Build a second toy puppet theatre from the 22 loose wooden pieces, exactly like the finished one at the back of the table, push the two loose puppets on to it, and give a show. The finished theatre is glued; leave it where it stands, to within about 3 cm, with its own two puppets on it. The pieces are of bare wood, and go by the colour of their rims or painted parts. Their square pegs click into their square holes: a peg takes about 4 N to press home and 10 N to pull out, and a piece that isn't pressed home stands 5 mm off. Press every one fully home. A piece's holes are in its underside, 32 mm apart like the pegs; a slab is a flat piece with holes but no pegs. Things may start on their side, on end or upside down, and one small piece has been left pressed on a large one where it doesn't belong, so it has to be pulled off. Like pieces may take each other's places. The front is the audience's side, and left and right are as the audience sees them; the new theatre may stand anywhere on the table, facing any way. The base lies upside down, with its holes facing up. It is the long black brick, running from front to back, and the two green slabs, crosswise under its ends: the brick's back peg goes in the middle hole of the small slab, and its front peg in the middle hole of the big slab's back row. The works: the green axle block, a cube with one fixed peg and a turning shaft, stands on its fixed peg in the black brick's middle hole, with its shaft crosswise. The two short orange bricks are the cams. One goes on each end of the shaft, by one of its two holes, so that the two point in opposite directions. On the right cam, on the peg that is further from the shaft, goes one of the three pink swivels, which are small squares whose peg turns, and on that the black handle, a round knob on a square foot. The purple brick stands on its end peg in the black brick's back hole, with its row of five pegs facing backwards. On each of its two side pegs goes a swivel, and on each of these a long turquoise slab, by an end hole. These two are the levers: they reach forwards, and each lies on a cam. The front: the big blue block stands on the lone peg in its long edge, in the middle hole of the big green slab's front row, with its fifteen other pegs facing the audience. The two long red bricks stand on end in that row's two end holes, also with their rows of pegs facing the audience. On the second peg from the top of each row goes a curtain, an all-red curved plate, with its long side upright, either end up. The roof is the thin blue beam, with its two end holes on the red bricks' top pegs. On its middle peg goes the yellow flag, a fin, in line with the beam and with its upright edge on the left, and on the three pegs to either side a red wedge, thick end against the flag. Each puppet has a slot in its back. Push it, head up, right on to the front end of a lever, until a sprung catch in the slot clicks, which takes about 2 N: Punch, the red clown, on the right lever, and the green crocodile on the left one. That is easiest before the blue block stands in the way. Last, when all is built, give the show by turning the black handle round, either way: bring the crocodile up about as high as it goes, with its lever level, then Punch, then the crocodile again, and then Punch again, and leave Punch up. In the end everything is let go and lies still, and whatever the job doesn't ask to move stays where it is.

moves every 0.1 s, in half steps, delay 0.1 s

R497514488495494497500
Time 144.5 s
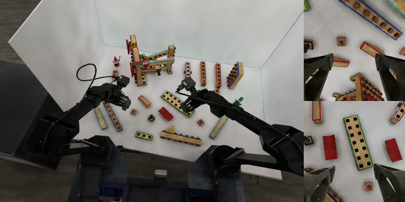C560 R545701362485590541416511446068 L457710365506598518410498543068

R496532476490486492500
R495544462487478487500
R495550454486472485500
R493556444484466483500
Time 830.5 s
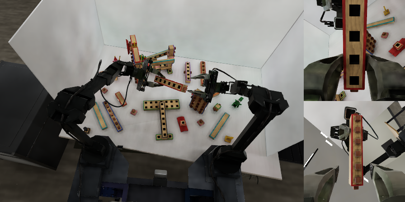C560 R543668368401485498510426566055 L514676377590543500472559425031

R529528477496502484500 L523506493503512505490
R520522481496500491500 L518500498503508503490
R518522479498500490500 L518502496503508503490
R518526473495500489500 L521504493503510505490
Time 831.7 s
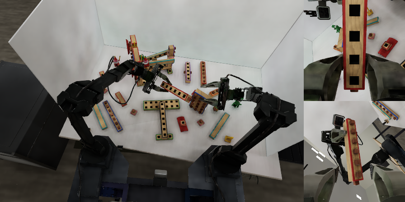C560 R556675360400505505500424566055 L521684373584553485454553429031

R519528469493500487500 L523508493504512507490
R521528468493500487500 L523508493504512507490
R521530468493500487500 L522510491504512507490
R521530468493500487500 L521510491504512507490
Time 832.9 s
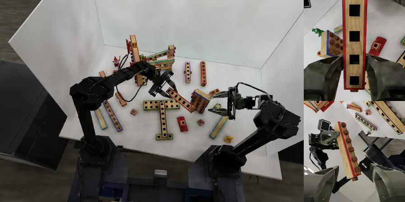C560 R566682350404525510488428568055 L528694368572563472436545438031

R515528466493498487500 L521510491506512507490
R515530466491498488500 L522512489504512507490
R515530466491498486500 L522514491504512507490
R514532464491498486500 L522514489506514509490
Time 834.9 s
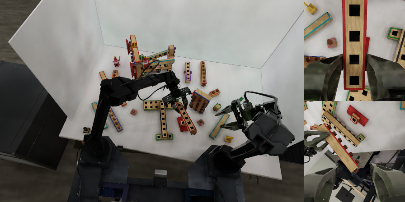C560 R577695334423563503456444570055 L540716357539582458410525465031

R514516489494490485500 L520514489510512506490
R514516491494490485500 L522516487510512506490
R514516491494490485500 L522516491510512506490
R516516490494490485500 L522516489510512506490
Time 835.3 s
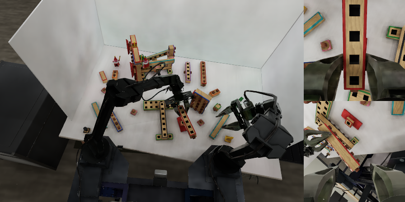C560 R579696334428569500449447568055 L542721355531585458406520471031

R516516490494492485500 L522514489510512506490
R519516494496492482500 L519514495509508502490
R521514495497490480500 L518518498508508500490
R522512497497488480500 L513520503506504499490
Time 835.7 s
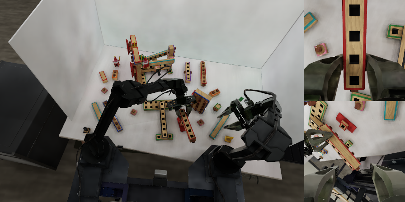C560 R581697333434575498442452566055 L543726352525587458404516477031

R522514497497488478500 L513520501506504499490
R518512496496490484500 L511510504505504497490
R524510498499490480500 L511498504507506496490
R533510502499488471500 L513490501505504497490
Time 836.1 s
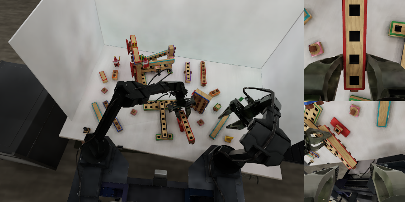C560 R584697334443582496434457562055 L543731353524588458404515477031

R531510503499488471500 L513488503505504497490
R532506505502488473500 L511488502505504497490
R535504510504488472500 L513486503505504495490
R535504510501488471500 L511486504505504495490
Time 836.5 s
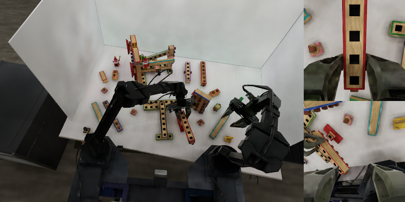C560 R588697335456590496425466557055 L544732353524588458404515477031

R534498515503488470500 L511486504505504497490
R532496515506488472500 L509488504505504497490
R535494517506490472500 L511486502505504497490
R529500512503494479500 L511486504505502497490
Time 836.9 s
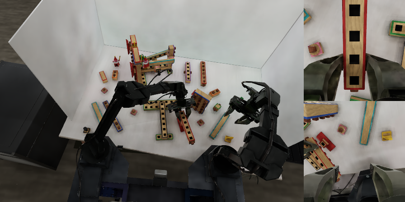C560 R592695337471596499417475550055 L544732353524588458404515478031

R527498512502494481500 L511486504505502497490
R528494514503492479500 L511486502505504497490
R528492516505492478500 L511486504505504497490
R529492518505494478500 L511486504505502497490
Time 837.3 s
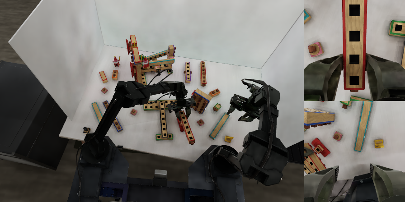C560 R596693339481598503413482546055 L543732353524588458404515478031

R522498513502496483500 L513486501505504497490
R519498512501496485500 L511486504505504497490
R520496514503496485500 L511486502505504497490
R520496514503496485500 L511488502505502497490
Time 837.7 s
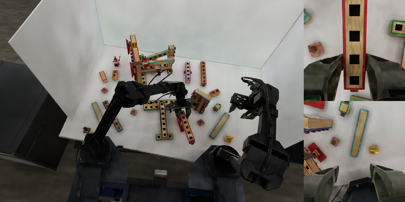C560 R598691341489599506411488543055 L544732353524588459404515478031

R520496514503494485500 L511488504505502497490
R520496514503496487500 L511486502503502497490
R519498512501496487500 L510486500503504497490
R519500512499498488500 L509488502505502497490
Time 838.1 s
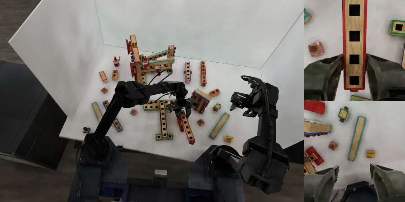C560 R599689343495599510409491541055 L544732353524588459404515478031

R517500510500498490500 L511486502505502495490
R515500511500496490500 L513486503505502495490
R515498511502498489500 L509484504505502497490
R515500511502498489500 L509484502505502497490
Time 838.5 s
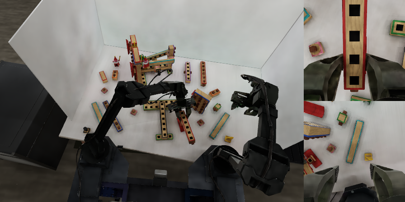C560 R600688344499599511408494540055 L544732353524588459404516477031

R517498510502498491500 L510486500503504497490
R517498510500498490500 L508486500503504497490
R517500510500498490500 L509486502505502497490
R515498513502498489500 L511486502505502497490
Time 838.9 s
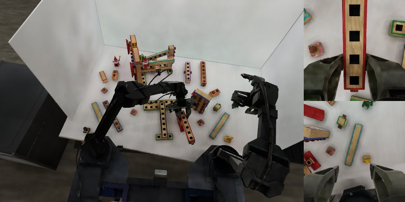C560 R601687345502599514408496539055 L544732353524588459404516478031

R515498511502498489500 L511484504505504497490
R515498511500498490500 L509484502505504497490
R514502509498498492500 L511484502505504497490
R512504509 L511486502505502497490
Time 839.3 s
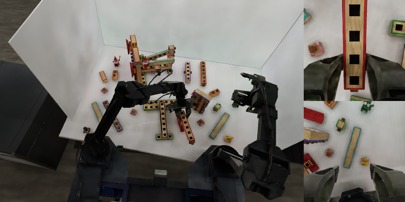C560 R602686346505599516407498537055 L544732353524588459404516478031

R512506507 L509486504505502497490
R512506506 L511486502505502497490
R512508506 L510484500503502497490
R510508506 L511486504505502495490
R512508506 L509486502503502497490
R509508504 L511484502505502497490
R512508507 L511484502505504497490
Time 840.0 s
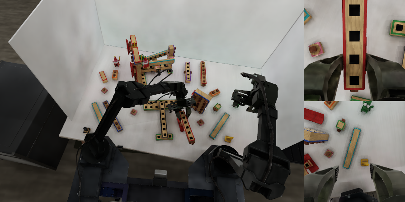C560 R602685346505599516407499537055 L544732353524588459404516478031

R512506506 L509484504505502497490
R509508504 L509486502505502497490
R512508506 L509484502505504497490
R512506506 L507488503503504497490
R512506506 L508486500503504497490
R512506506 L511486502505502497490
R512508506 L509486504505502497490
R512506506 L509486504505502497490
R512508506 L509486502505504497490
R512506506 L509486504505502497490
R512506506 L509484502505504497490
R512510506 L511486502505502497490
R512508506 L509486502505504497490
R512508506 L509484502505504497490
R512508506 L509486502
R512508506 L511486502505502497490
R512508506 L509490504505502497490
R511508504 L511492502505502495490
R509508504 L512496499505502497490
R512508506 L509498496
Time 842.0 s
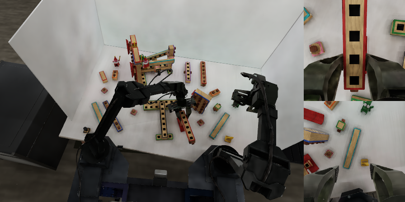C560 R602685346505599516407499537055 L544732353525588459404516477031

R511508504 L509500496
R512508506 L509502496503504497490
R512508506 L510500498505502497490
R512506506 L510498498505502497490
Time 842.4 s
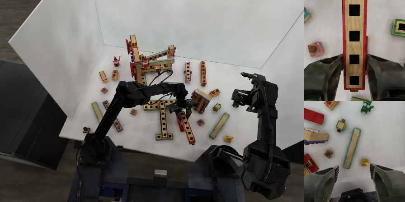C560 R602685346505599516407499537055 L545733353525588460404516477031

R509508504 L507498496
R509510504 L503502495
R512508506 L505500497
R512508506 L503502497
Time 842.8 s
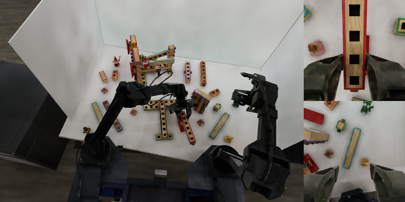C560 R602685346505599516407499537055 L545735353525588460404517476031

R511508504 L505500497503504497490
R512508506 L503502495
R512506506 L503500497
R512508506 L505500495
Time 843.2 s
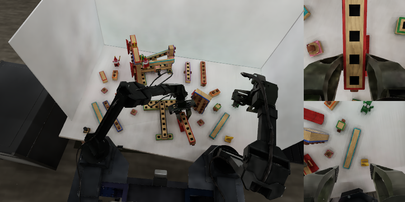C560 R602685346505599516407499537055 L545736353526588460404517476031

R512506506 L503500497
R509508504 L503500497
R512508506 L505498497503504497490
R512508506 L505500497
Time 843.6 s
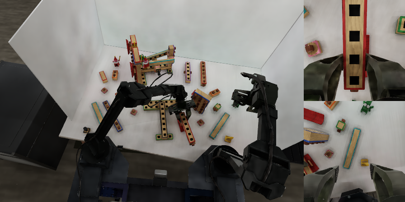C560 R602685346505599516407499537055 L545737353526588460404517477031

R512506506 L506500499
R510506506 L506498501
R511510504 L500500500500500500490
R512508506 L500500500
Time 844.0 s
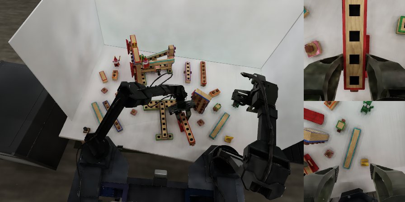C560 R602685346505599516407499537055 L545737353526588460404518476031

R512508506 L499498502
R512508506 L500496500
R509510504 L500496500
R509508504 L500494502
R512508506 L498504499505504503490
R509508504 L497512495505508505490
R509508504 L488510503505506505490
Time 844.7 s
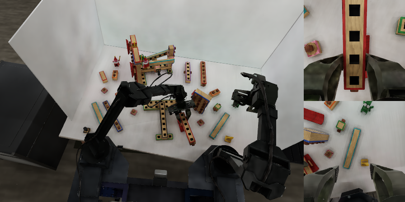C560 R602685346505599516407499537055 L545737353526587459405517476031

R509508504 L480510511505504505490
R512508506 L475512514505504505490
R512508506 L475508516505504505490
R507508504 L472506521505502505490
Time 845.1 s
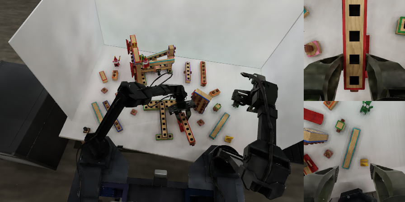C560 R602685346506599516407499537055 L545737353526588459404517476031

R507504504 L467508524505502505490
R507506503 L464506529507502504490
R507506504 L466502531505500503490
R508504506 L474500522507502504490
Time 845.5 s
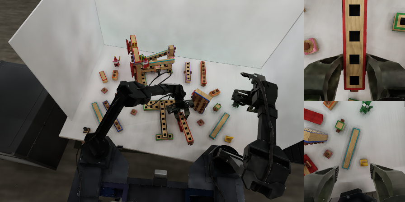C560 R602686346506599516407500537055 L543738354525588460404516477031

R507506504 L484496518507500504490
R507506504 L486496518507502504490
R507506504 L487498515507500504490
R507504504 L491498514510502508490
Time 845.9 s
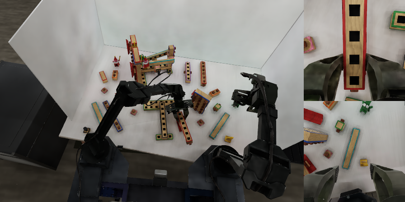C560 R602686346506599516407500537055 L542738354524589460404515477031

R507504504 L493500514513504513490
R507506504 L494504510514504515490
R507506504 L496504511514504515490
R507506504 L496506509514504515490
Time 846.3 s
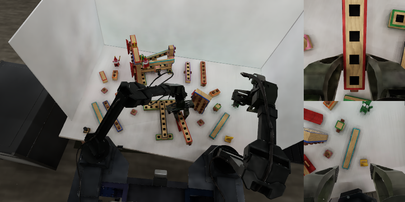C560 R602686346506599516407500537055 L541738354518592464403510477031

R507506504 L494508512514504517490
R507504504 L496508507514504515490
R507504503 L496508507513504513490
R507506503 L497508507511504512490
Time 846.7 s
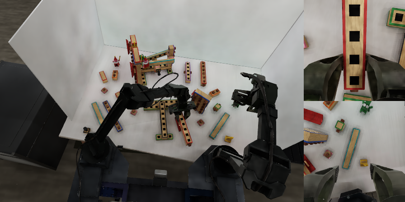C560 R602686346506599516407500537055 L541739354509595469402503478031

R507506503 L499508506511504512490
R507504504 L495510503509504510490
R507504503 L492516502506504507490
R507506504 L487522497503504505490
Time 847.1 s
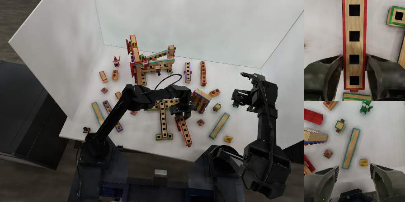C560 R602686346506599516407500537055 L541740354504596472402498479031

R507506504 L487528497501504506490
R507506503 L485528497501504506490
R507506504 L483530496502504508490
R507506504 L480538492500504510490
R507506503 L480540494500504508490
R507506503 L481538496502504508490
R507506503 L483536496502504508490
R507504503 L480538494500504508490
R507504503 L480538494500504508490
R507504504 L488526494501504506490
R505506505 L497514497502504501490
R507506503 L503506497504504499490
R507504503 L509498496503502497490
R507504504 L510500498503504497490
R507506504 L507502496
R507506503 L506502499
R507506503 L507502496
R507506503 L507502496
R507506504 L505502497
R507506503 L506502499
R507506504 L508500498
R507506503 L507502496
R507506503 L505502497
R507506503 L507502496504504499490
R507504503 L507502496
R507506504 L507502496
R507504503 L507502496
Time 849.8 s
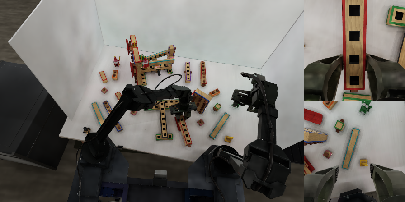C560 R603686346506599515407500537055 L541740354504596472402498479031

R505504505 L507502494
R505502503 L507502496
R505504503 L505502497504504499490
R505504503 L507502494504504499490
R505504503 L507502494
R504504501 L507498496
R504504501 L507502496
R505504503 L507502494
R505502503 L507502496
R505502503 L507502494
R505504503 L505502497
R502504501 L507500496504504499525
R502504501 L507500496504504499525
R505504503 L507500494504504499521
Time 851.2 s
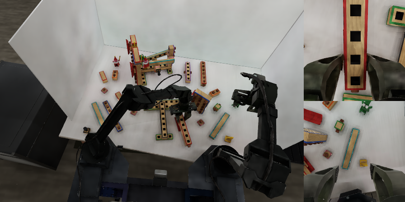C560 R603686347506599515407500537055 L541740354504596472402498479043

R505504503 L506494499
R502504501 L504492501
R502504501 L505492503
R504504501 L506492501
R507502503 L504492501
R504504501 L504494499
R505504503 L505468511503502497500
R505504503 L507442523505500495500
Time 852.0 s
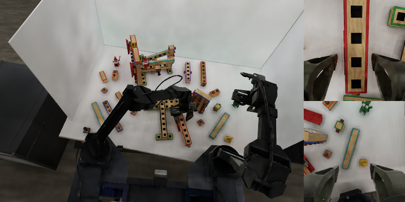C560 R603686347506599515407500537055 L541741354504596472402498479055

R505504503 L512422509505502495500
R504504501 L519410494507502494500
R505502503 L523422484508502492506
R504504501 L521442477509502494506
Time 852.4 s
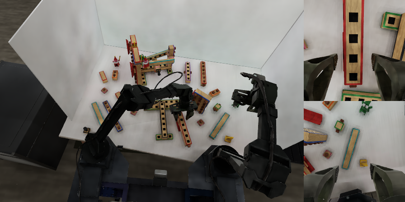C560 R603686347506599515407500537055 L541734353503596471402497479056

R504504501 L518456473507502494500
R504502501 L515464468505504497500
R505502503 L514466470505504495500
R505502503 L513464468505502495500
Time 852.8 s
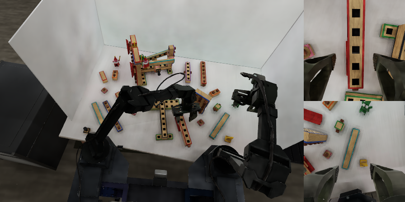C560 R603686347506599515407500537055 L543730348503596472402497479061

R504504501 L513466474505502495500
R505502503 L513468474507502494500
R504502501 L510470473505502495500
R505504503 L510470471505502495500
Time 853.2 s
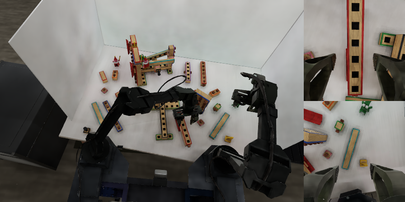C560 R603686347506599515407500537055 L544728343504596472402498479061

R504504501 L508472473505502495500
R505502503 L511472475505502495500
R505502503 L509474477505502495500
R504504501 L510472481507502494500
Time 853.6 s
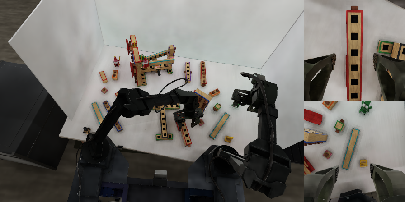C560 R603686347506599515407500537055 L544727338504596472402498479061

R504504501 L510474481505502495500
R505504503 L509476484505502495500
R502504501 L509474488505502495500
R504504501 L506480492505502495500
